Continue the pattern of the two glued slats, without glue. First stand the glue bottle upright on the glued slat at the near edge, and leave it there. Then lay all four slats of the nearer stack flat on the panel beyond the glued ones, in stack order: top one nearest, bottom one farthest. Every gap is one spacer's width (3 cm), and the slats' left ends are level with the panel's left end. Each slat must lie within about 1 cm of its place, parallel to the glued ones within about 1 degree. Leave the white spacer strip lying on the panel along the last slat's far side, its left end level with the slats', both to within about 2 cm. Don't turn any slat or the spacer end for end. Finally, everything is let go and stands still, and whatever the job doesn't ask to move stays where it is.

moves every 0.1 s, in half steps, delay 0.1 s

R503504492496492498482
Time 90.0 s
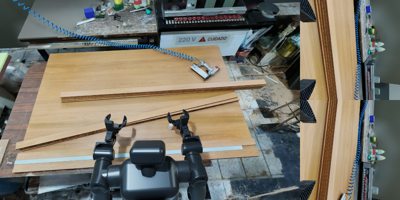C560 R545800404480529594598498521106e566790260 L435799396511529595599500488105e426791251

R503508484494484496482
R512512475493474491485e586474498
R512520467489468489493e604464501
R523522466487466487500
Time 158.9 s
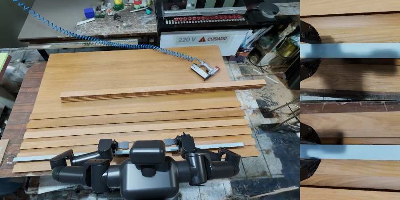C560 R552844341500600502493498600029e612762294 L428844333499600502506502400029e372753288

R498496562506500500500 L499492564506500500490
R498494562506502500500 L499492566506500500490
R497494568506502500500 L497492572508500501490
R497494576506500500500 L496490578508500501490
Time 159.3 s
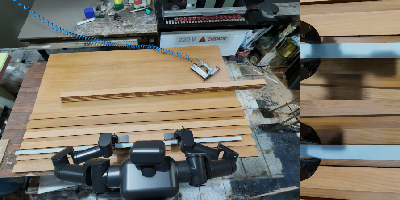C560 R551843354500600506493494600029e610764299 L427843346499600506506506400029e374755292

R497496576506500498500 L498492578508500499490
R499496576508502499500 L498494580508500499490
R499498574506502500500 L498494578508500501490
R499498574506500500500 L498492578508500501490
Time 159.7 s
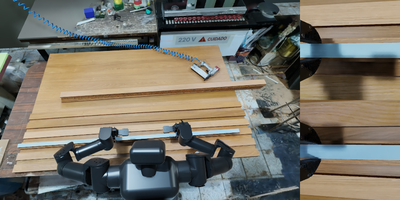C560 R550842367500599510493490599029e606766304 L426843359499600510507510401029e376756297

R497498576508502501500 L498494580508500501490
R497498574506502500500 L498494578508500499490
R497498574506500500500 L496494578508500499490e520514524
R499498576508502501500 L498492580510500501490
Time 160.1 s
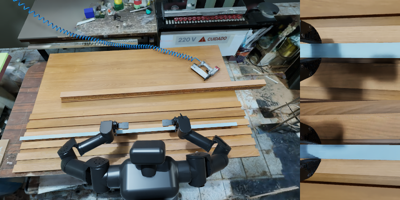C560 R549842384500599515493485599029e601768311 L425842375498599515507515401029e380758304

R499498572506502500500 L498494578508500501490
R499498572506502500500 L498494578508500499490
R497496576508500501500 L496492580508500499490
R497498574506500500500 L498492578508500501490
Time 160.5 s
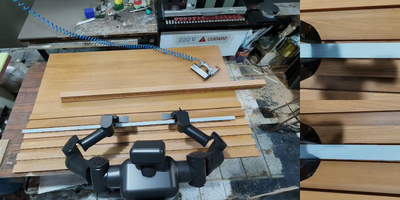C560 R549842397499598520493480598029e596769317 L424842388498598519506519402029e384760309

R499498574506502500500 L498492578508500501490
R497498574506502500500 L498492580508500501490
R497498572506502500500 L496492578508500499490
R499498574506502500500 L498492578508500499490
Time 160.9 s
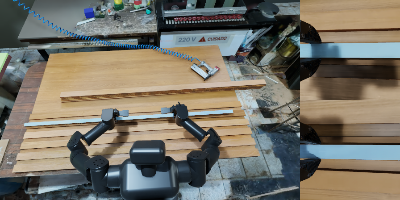C560 R548841413499597525493475597029e589768325 L423842405498597524506524403029e390761317

R499500574506502500500 L498494578508500501490
R499500572506502500500 L498494578508500501490
R497502572506500500500 L499496576508500501490
R497504572506500500500 L497498576508500501490
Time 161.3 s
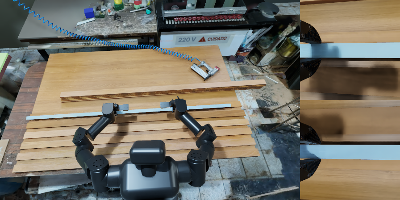C560 R547841428499596529494471595029e581766333 L422842420498596529506529404029e398760324

R498504558 L497498564506500500490
R498506550502502500500 L498500556
R501508546 L500502552
R499506536 L501500540
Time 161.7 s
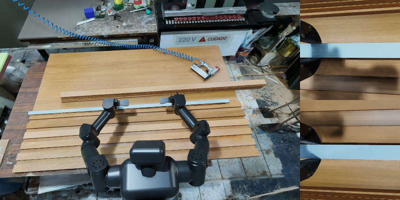C560 R546843440499595532494468595029e571763340 L421844432497595531506531405029e407759331

R500506530 L500502532
R500508524 L500504530
R501504516 L503500520
R502508506 L501502510
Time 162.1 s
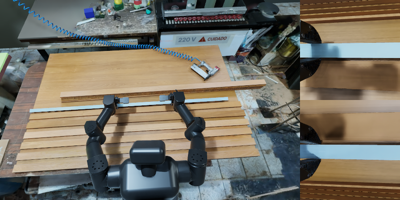C560 R546844446499595532494468595029e564759344 L421845438497595531506531405029e415757337

R500514502 L502508506
R502516500 L504512504
R502512500 L504506504
R502506494 L502500500
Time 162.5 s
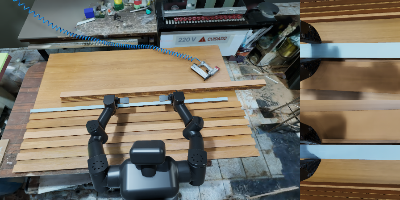C560 R546847446499595532494468595029e561758345 L421847438497595531506531405029e418756338

R503504488 L502500494
R503506486 L505502492
R501506492500500500514 L504500496502500498514
R500502496500500500511 L504498500502500498511
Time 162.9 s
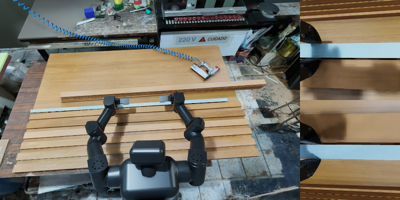C560 R546847445499595532494468594029e563760344 L421848437497595532506532405029e416757337

R504502498500500500508 L502498500500500498508
R510506497
R510508495 L496500500
R510506497
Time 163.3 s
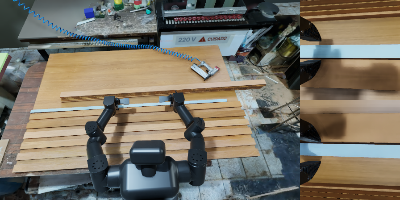C560 R545847445498594533493467594038e563760344 L422848437498595532506532406038e415758336

R508504497
R504502498
hold
hold
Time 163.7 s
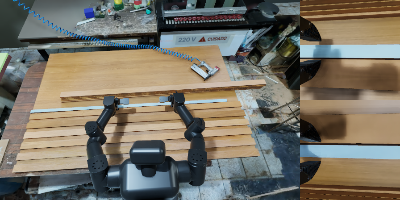C560 R546847445498595533494467594038e565760343 L422848437498595532506532406038e414757336

hold
R503480492 L501478492
R503458484 L501456484
R503440460 L503440460
R501434434 L509436432
R499448434 L511450433
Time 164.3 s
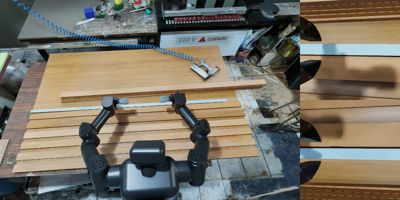C560 R547838438499595532494468595038e574762339 L421838431498595532507532405038e404757331

R496460446 L512462445
R496480470 L508482471
R497494490 L503496490
hold
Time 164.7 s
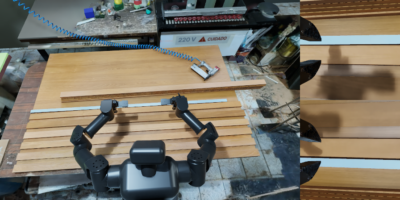C560 R547832430498595533494467594038e584764333 L423831422498595532506532406038e395757324

hold
hold
hold
hold
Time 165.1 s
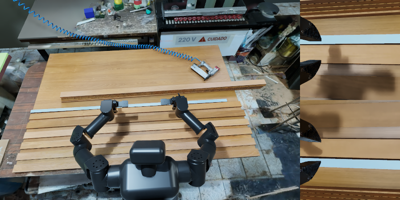C560 R547831430498595533494467594038e584764333 L423831422498595532506532406038e395757324

hold
hold
hold
hold
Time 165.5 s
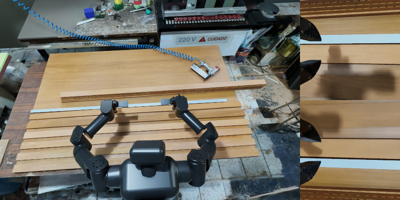C560 R547831430498595533494467594038e584764333 L423831422498595532506532406038e394757324

hold
hold
hold
hold
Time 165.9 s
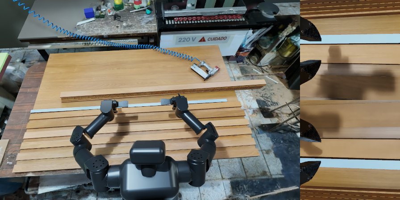C560 R547831430498595533494467594038e584764333 L423831422498595532506532406038e394757324

done
